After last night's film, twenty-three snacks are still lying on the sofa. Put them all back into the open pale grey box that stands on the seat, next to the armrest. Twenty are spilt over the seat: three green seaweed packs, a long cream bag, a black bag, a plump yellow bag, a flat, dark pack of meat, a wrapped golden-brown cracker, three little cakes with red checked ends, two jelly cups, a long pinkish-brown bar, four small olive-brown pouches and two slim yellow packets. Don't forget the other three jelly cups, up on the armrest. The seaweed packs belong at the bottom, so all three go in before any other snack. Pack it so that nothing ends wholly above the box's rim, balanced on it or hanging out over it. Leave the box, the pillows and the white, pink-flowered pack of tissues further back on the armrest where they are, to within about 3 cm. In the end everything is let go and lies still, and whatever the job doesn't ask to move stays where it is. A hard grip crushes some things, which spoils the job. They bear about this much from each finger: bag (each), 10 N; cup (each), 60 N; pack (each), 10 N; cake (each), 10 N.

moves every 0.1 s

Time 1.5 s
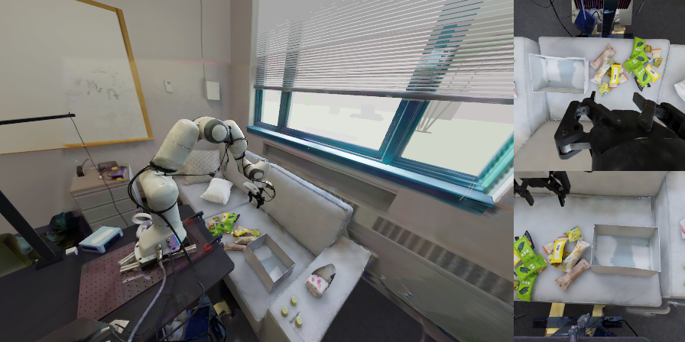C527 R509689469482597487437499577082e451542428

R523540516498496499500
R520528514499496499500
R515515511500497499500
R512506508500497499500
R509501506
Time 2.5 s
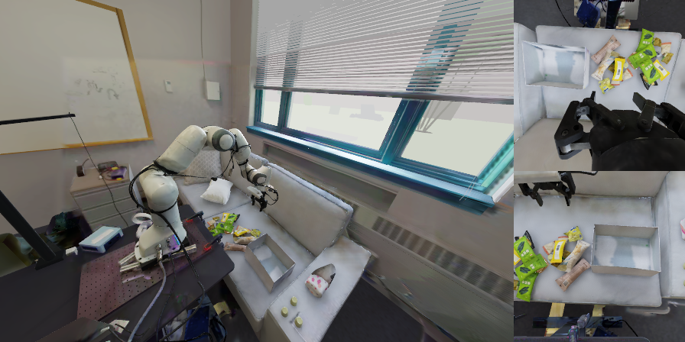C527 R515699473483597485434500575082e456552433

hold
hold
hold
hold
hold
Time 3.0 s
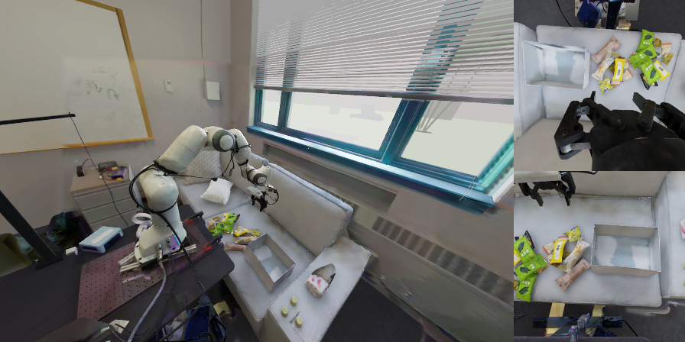C527 R515699473483597485434500575082e456553433

hold
R493504503501499500500
R487508507501498500500
R474517514503494499500
R463525519504491499500
R450535525507485497500
R441541529508481496500
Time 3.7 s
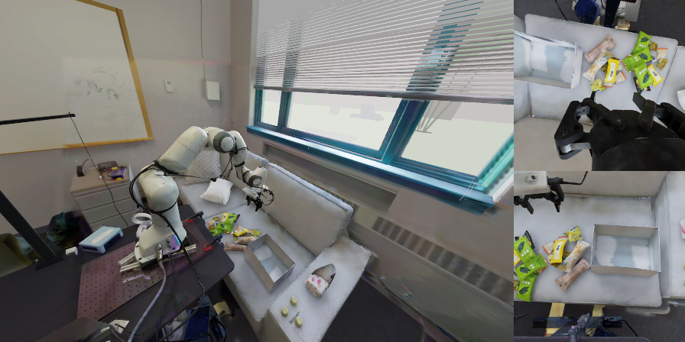C527 R504706481483598487426496567082e455555436

R436545531510477496500
R434545532510475495500
R435544531510474495500
R437544531510474494500
R439544530510476494500
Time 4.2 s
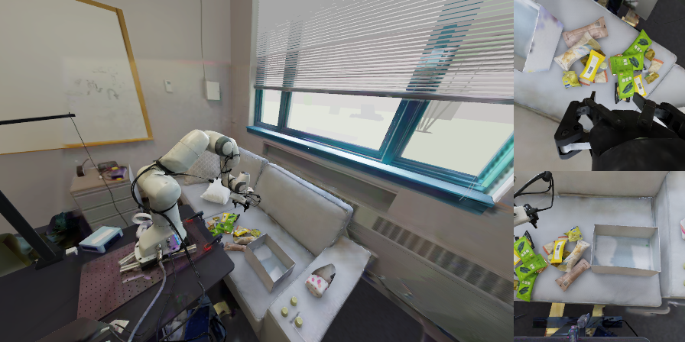C527 R479723495490599494409493540082e451563445

R441545530509478494500
R451547525507484495500
R460549521505488496500
R477547516504493496500
R490545512503497496500
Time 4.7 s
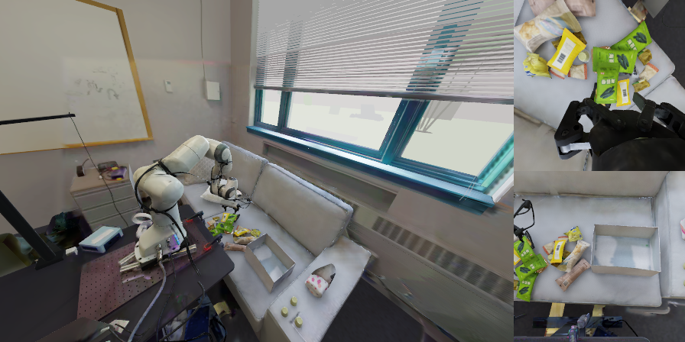C527 R459740503493600499403493522082e444576454

R501537508502499496500
R507529505502500497500
R509518505502501497500
R509509504502501497500
R508503503502501497500
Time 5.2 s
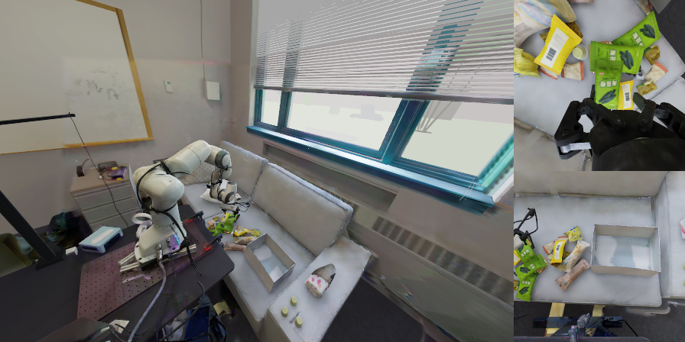C527 R459749504493600499402494521082e444585457

R507500502502501497500
R506500501502501497500
R505500500502501497500
R504500499
R501500498
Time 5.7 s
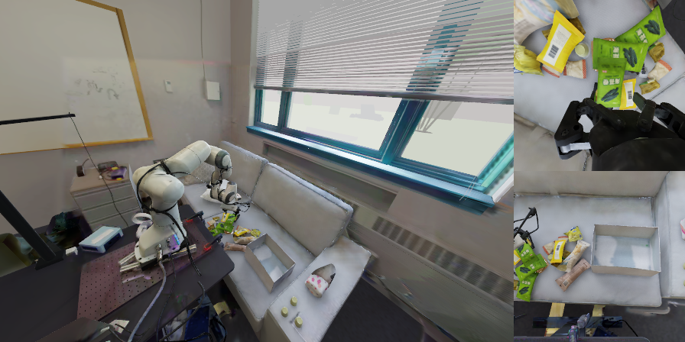C527 R460749505495600501402495521082e444585457

R499500498
R498499498
R498499498
R499498498
R500498499
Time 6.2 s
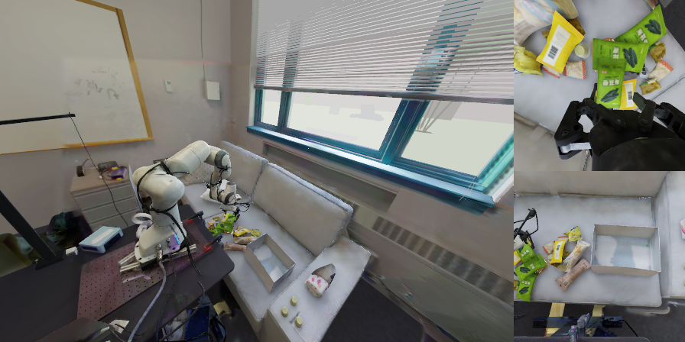C527 R460749505496600501402496522082e443586457

R501498499
R500498500
R500498500
R500498500
R500498500
R500498500
R500498500
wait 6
R498500491499500499500
R496500483499500498500
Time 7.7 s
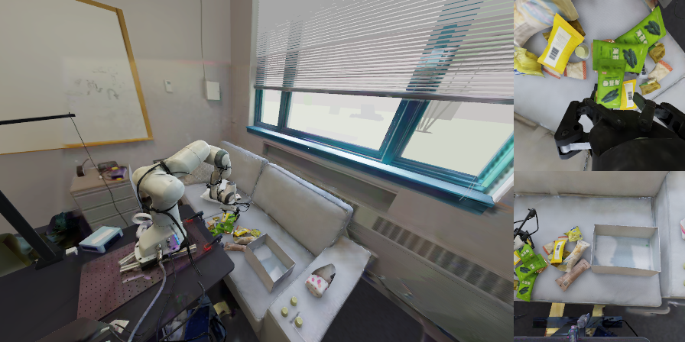C527 R460749504496600501402496522082e443585457

R495500479499500497500
R495499479499500496500
R496498487499499497500
R498498494
R500497500
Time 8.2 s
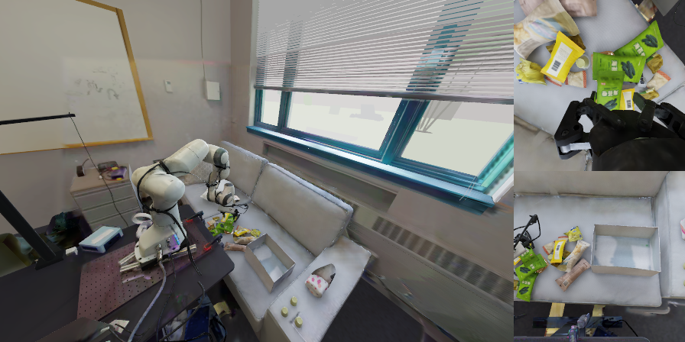C527 R458749498498600499402498522082e441584458

R501498501
R501499501
hold
R500503501
R500506501
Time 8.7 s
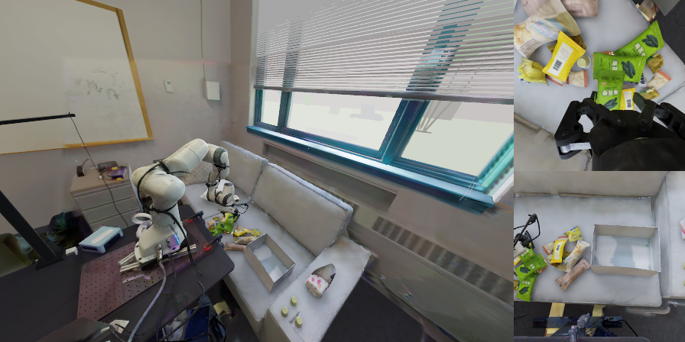C527 R458749498499600499402499521082e440583458

R500507501
R501510501
R501513501
R501516501
R501519502
R501519504
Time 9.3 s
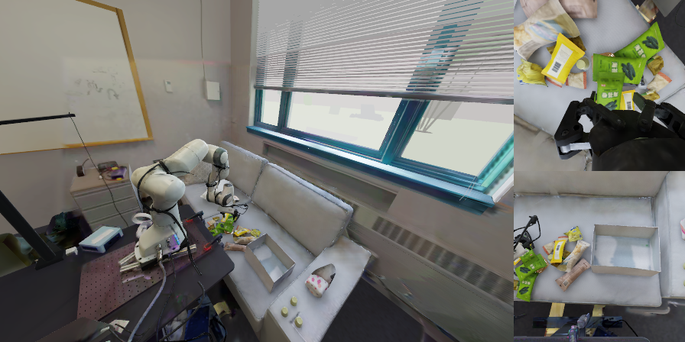C527 R458750496499600498402499521082e440584458

R502520505
R503520506
R503521506
R503521506
R503521506
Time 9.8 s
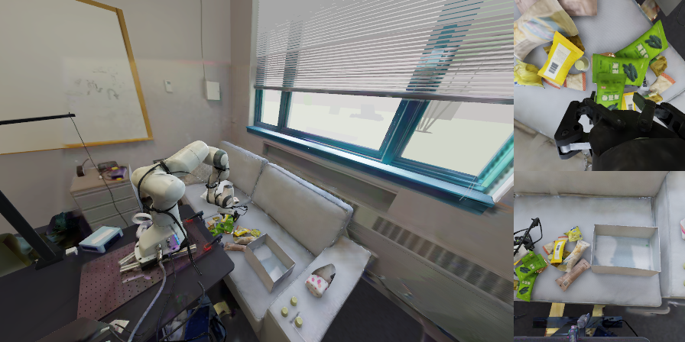C527 R458754496499600498402499521082e440587459

R503521506
R503521506
R503521506
R502521506
R502521506
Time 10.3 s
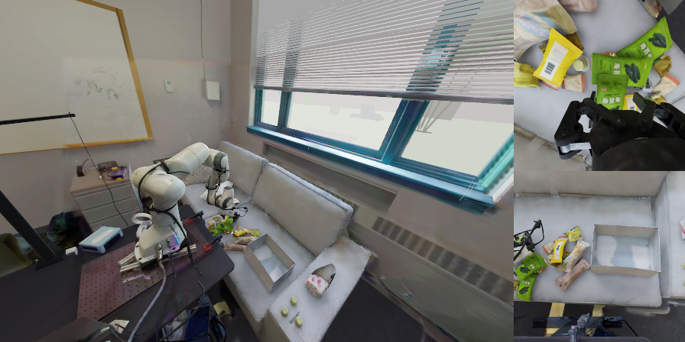C527 R458757496499600498402499521082e440591459

R502521506
R502521506
R502520506
R502520506
R502519506
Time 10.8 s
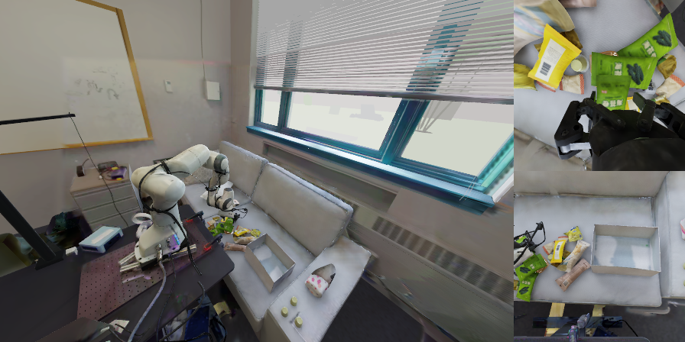C527 R458760496499600498402499521082e440594459

R502518506
R502516505
R502514505
R502512505
R502511505
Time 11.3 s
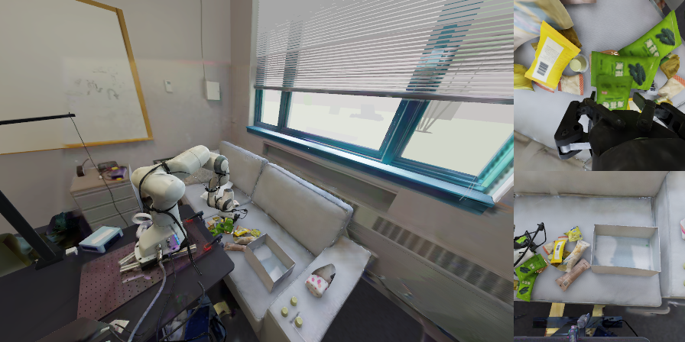C527 R458762497499600498402499521082e440596459

R502511505
R501510504
R501508503
R500504502
R500501501
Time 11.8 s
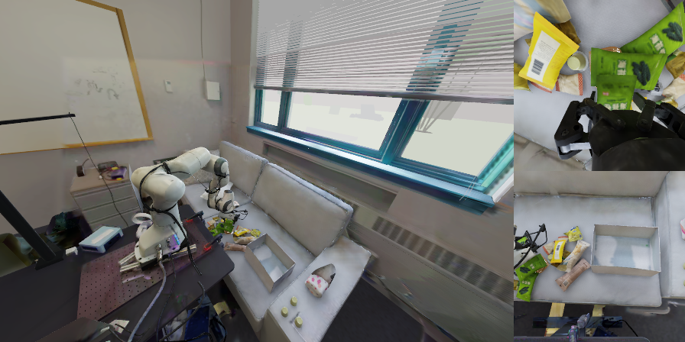C527 R458765498499600499402500521082e440599459

hold
R500498500
R500498500
R499498499
R499498499
R499498499
R499498499
R499498499
R499498499
R499498499
R499498499
R499498499
R499498499
R499498499
R499498499
R499498499
R499499499500500500495
R499499499500500500495
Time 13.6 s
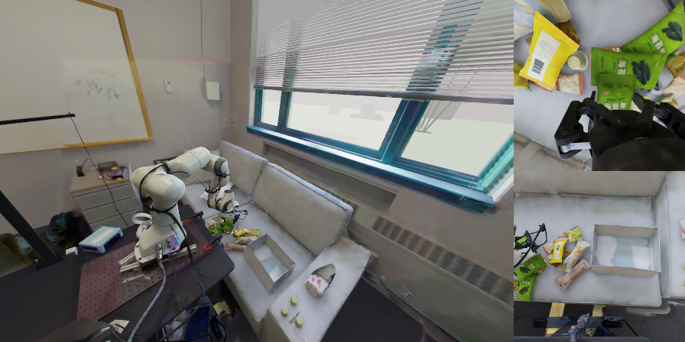C527 R458765498499600499402500521079e440599459

hold
hold
hold
hold
R501501501501500500505
R501500501501500500505
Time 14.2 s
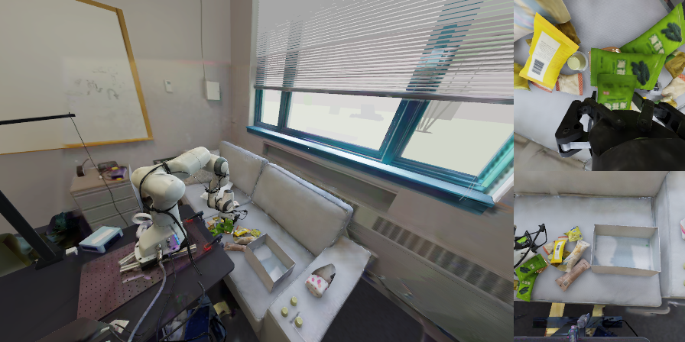C527 R458765498499600499402500521079e440599459

R501501501501500500496
R501501500500500500494
hold
hold
hold
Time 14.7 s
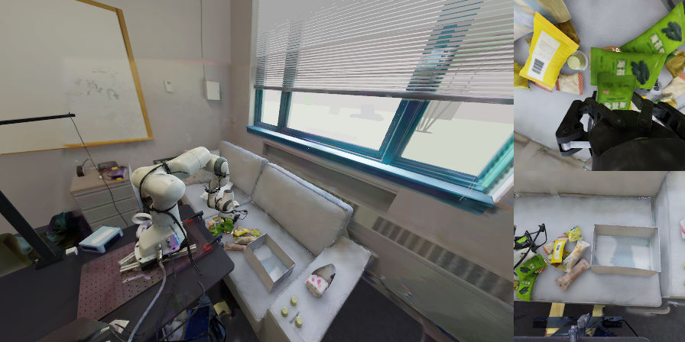C527 R458764498500600500402500521077e440599459

hold
R500501500500500500506
R500501500500500500506
R500501500500500500505
hold
R500501500500500500494
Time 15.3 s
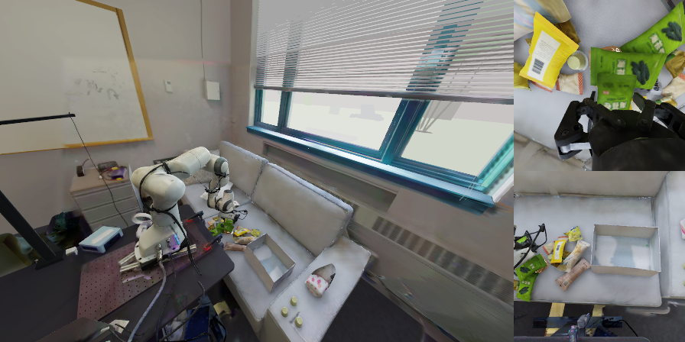C527 R458764498500600500402500521082e440599459

R500501500500500500494
R500501500500500500495
hold
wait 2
R500501500500500500505
R500501500500500500505
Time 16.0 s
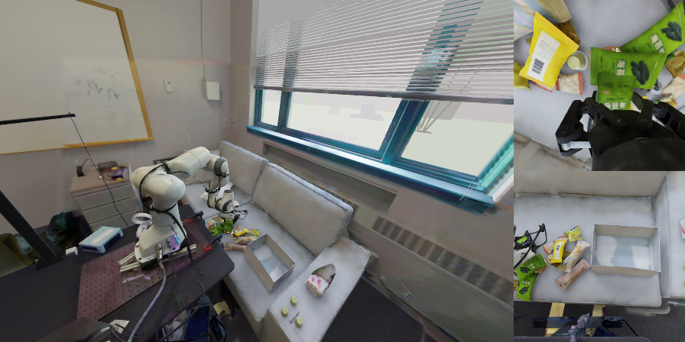C527 R458764498500600500402500521079e440599459

hold
R501501500500500500495
R501501500500500500495
hold
hold
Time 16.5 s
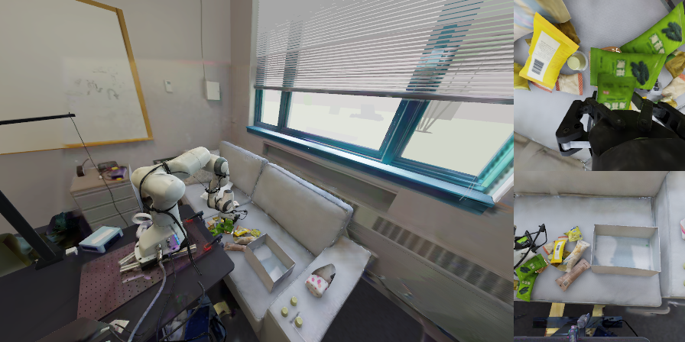C527 R458765498500600500402500521076e440599459

hold
R501501500500500500506
R500501500500500500506
R500500501
hold
R500500502500500500493
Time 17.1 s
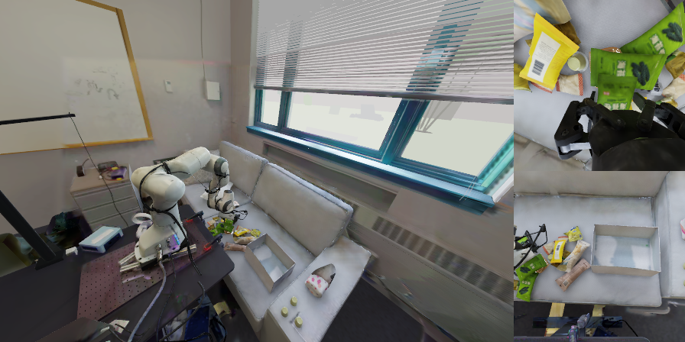C527 R458765498500600499402500521082e440599459

R500500501500500500493
R500500501500500500495
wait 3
R499493500
R500485500
R500471499
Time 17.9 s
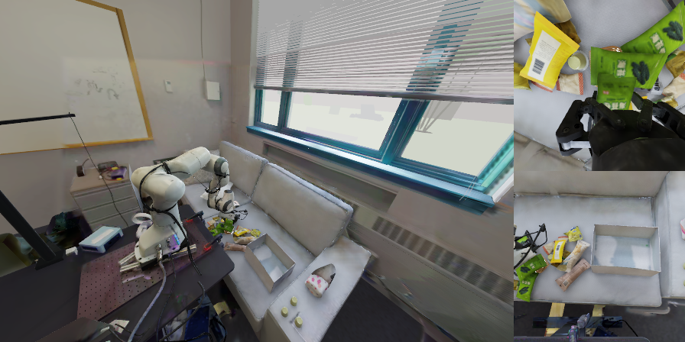C527 R459764498500600500402500521076e440598459

R501457498
R504439490499502500500
R507426483498503500500
R518420465497506500500
R528418450497509499500
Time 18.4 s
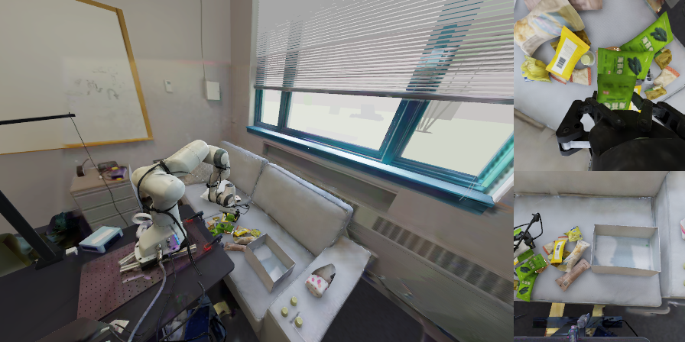C527 R464748498501600501403501524076e442583457

R539432433496511499500
R545445422496513499500
R549463417496513499500
R550476418497513499500
R551484421498513498500
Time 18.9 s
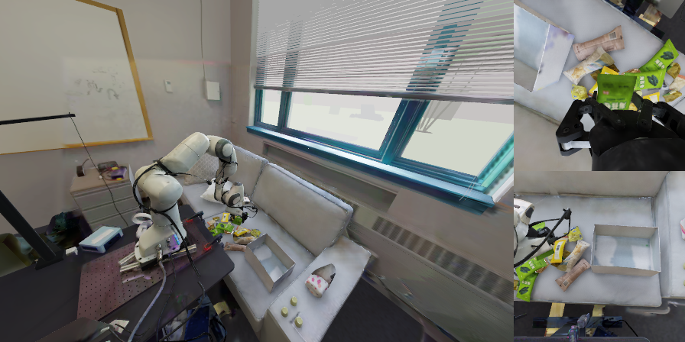C527 R484734471503600495409505542076e452568446

R551488424498513497500
R552490426499513497500
R552490429499513497500
R553490430499513497500
R554491430499513496500
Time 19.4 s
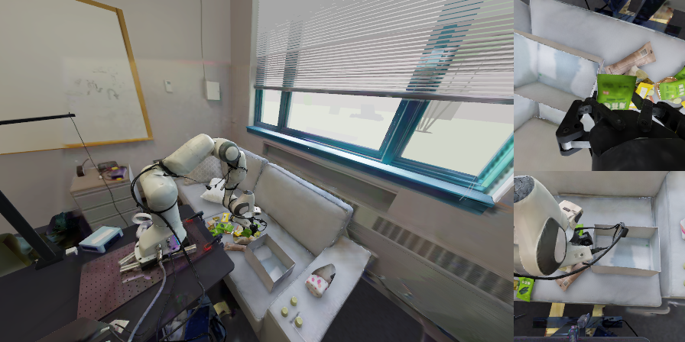C527 R505733443505599491420509559076e464567434

R556491431499512496500
R558493433499512496500
R559495433499511496500
R559497433499510496500
R558500432499509497500
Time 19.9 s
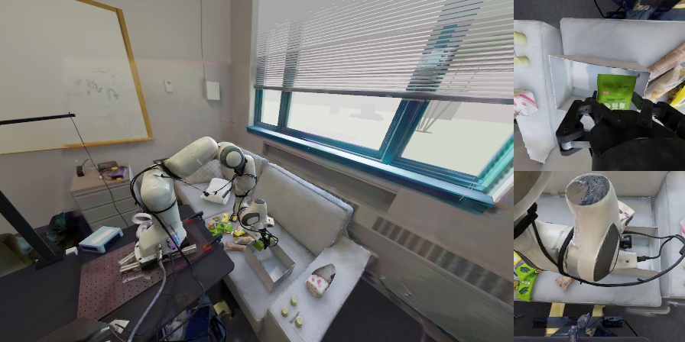C527 R527731416509599488433515573076e474569419

R558502432499508498500
R553518438499507499500
R548532445499505499500
R532553467
R518568485
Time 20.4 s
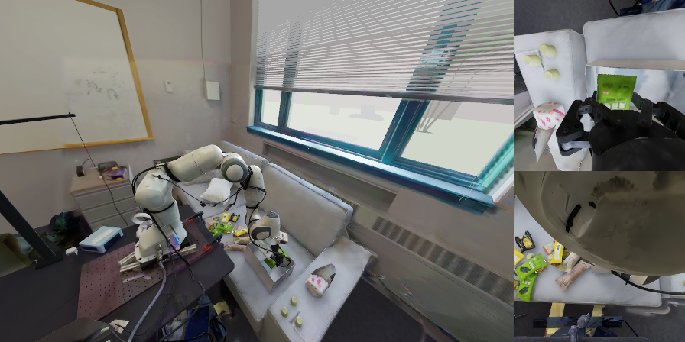C527 R544738393510598486442517580076e481579405

R508573500
R505572505500497500500
R506562505
R508554503
R509543502
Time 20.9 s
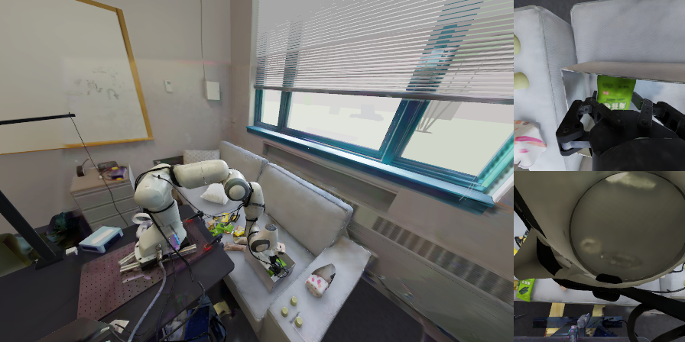C527 R543761394509599486440517578076e482600404

R509536502
R509527501
R508521500
R507513500
R505507500
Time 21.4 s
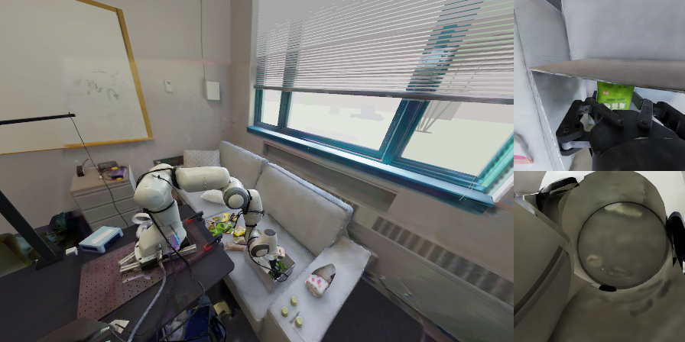C527 R544770394511598486439518577076e481611403

R504502500
R503500500
hold
hold
hold
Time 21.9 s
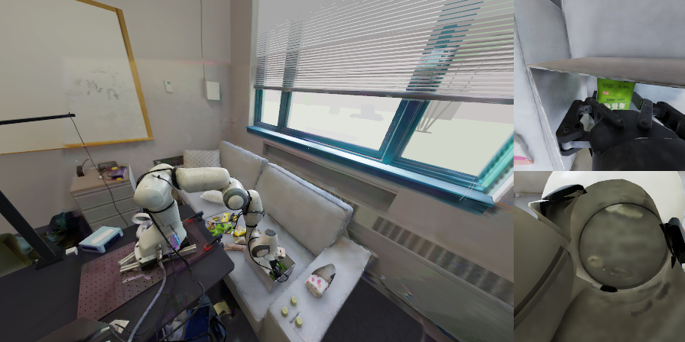C527 R545770394511598486440518578076e481611403

hold
R499500501500500501507
R499500501500500501507
R500492501500500500505
R500483500
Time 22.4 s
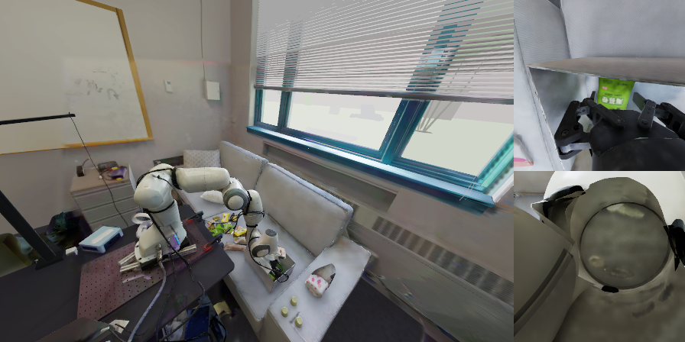C527 R545770394510599486440517578082e481610403

R500467500
R498452499
R496431499
R493416499
R488406512500499502500
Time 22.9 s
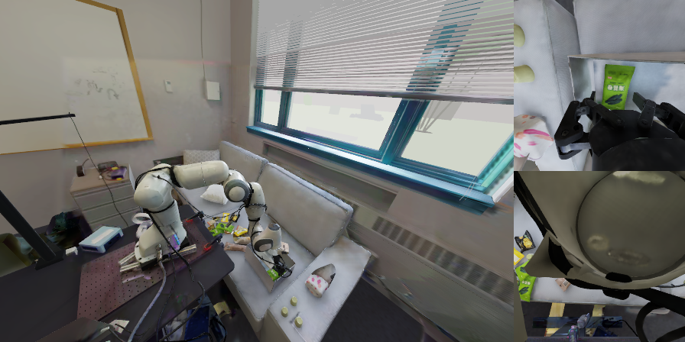C527 R549755394511598487442518580082e482598404

R483402524500498504500
R476417549501497507500
R471433569501497509500
R470449582501498510500
R471460586501499509500
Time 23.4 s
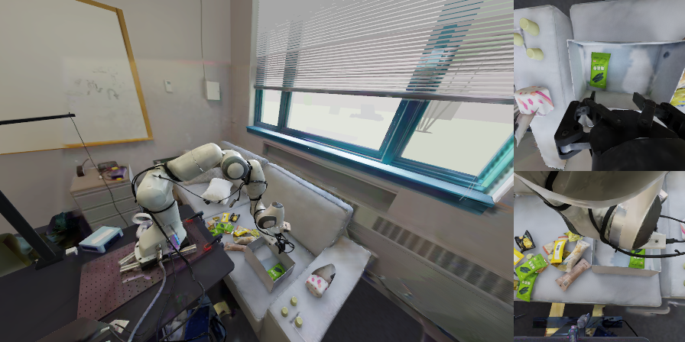C527 R547730416505599490440511579082e478574411

R475466585501500509500
R479468582502501509500
R485470575501501507500
R490472569501501506500
R493476557500501505500
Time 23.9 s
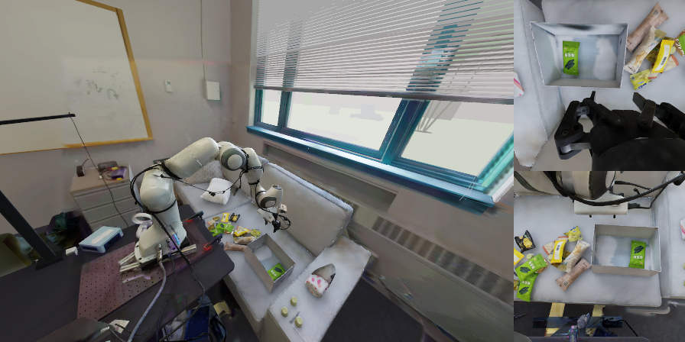C527 R541720449495600493439502579082e473569421

R494480548500501504500
R495486534
R496490523
R497494511
R498497504
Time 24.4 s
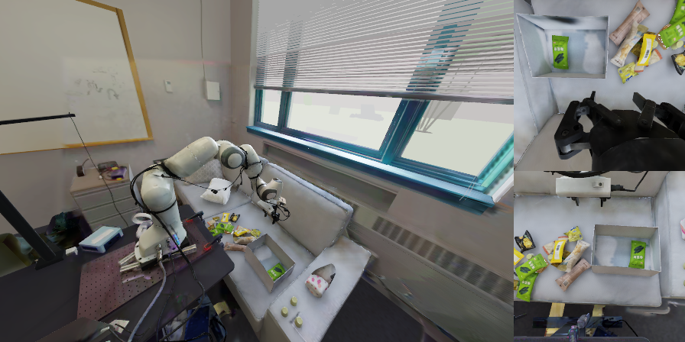C527 R540715461492599494439500579082e471569425

R498498500
R498499499
R498499499
R498499499
R498499499
hold
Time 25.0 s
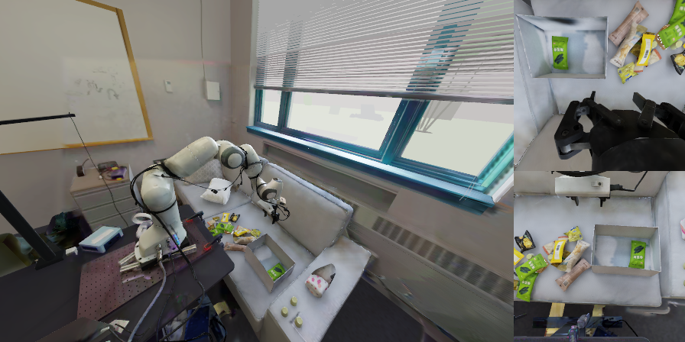C527 R540715461491599494440500580082e471569425

hold
hold
R500499498
R500499498
hold
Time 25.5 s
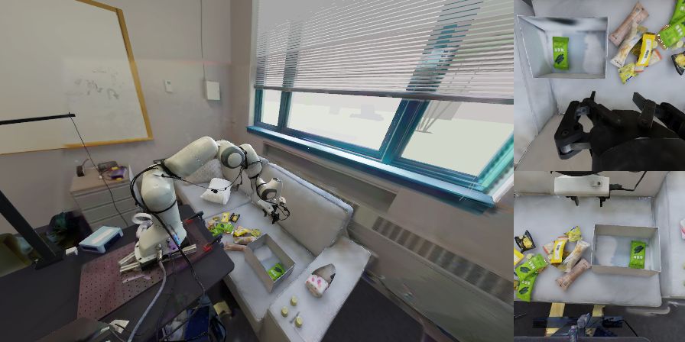C527 R540715461492599493439501580082e470569425

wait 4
R491501502500501500500
R483504504500502500500
R467508508500506499500
R455511512500509498500
R440515516501515496500
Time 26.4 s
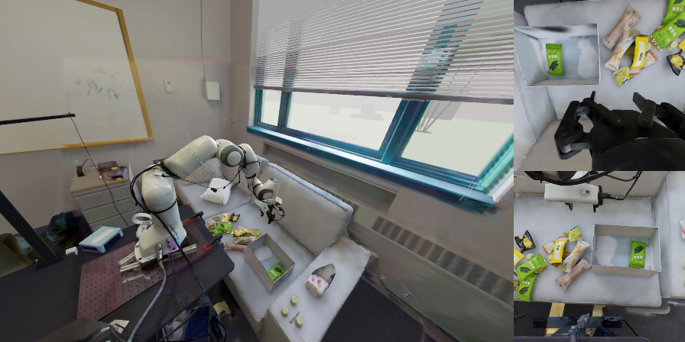C527 R531718464490599493445501584082e468568429

R429517517501519495500
R422518517501523495500
R419517516500526494500
R419516516501528494500
R420516516501530494500
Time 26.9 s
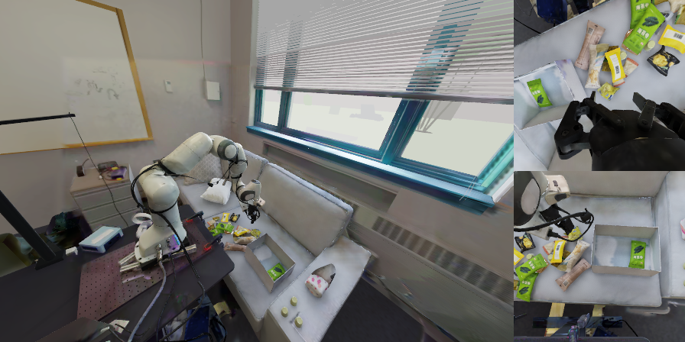C527 R505726472493600495470502595082e459566439

R421516516501530494500
R423516515501530494500
R424518517502528495500
R423521518502527495500
R424525519503523496500
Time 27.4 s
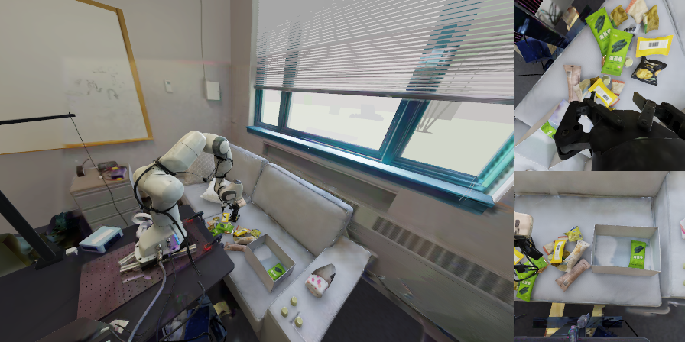C527 R471733480497600497510503599082e443567452

R425528519502521496500
R436534516502514497500
R447540514502508497500
R466544511502504498500
R481547510502503498500
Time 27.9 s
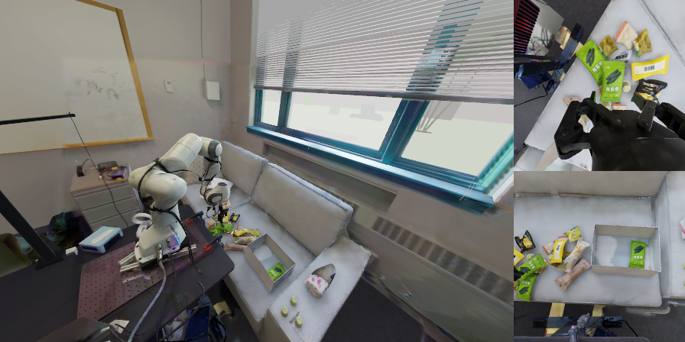C527 R448743485499600497524503597082e430575461

R493542509502502499500
R499536509503501499500
R501525509503501499500
R500517508503501499500
R500511508503501499500
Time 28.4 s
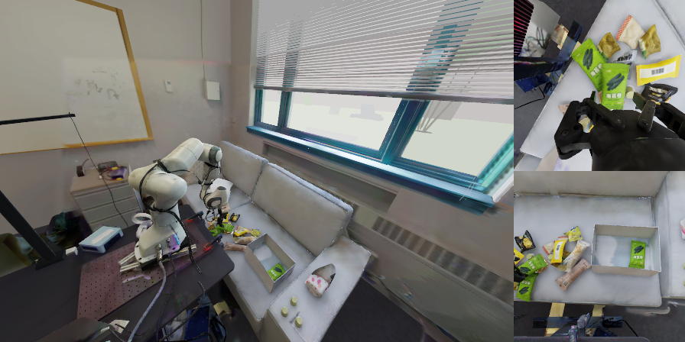C527 R447752485499600497525503597082e430584463

R499508507503501499500
R499507506
R498507506
R498507504
R499505503
